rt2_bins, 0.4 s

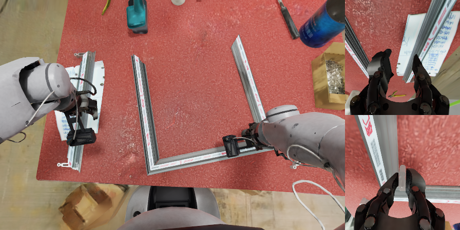R 304 -286 24, 0 0 -100, 98 18 0, 14. L 400 271 120, -1 0 -100, -13 99 1, 38. Camera 234 -2 753, 22 -1 -97, -4 -100 0

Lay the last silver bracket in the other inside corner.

0 128 128 128 128 128 128 196 128 128 128 128 128 128 174
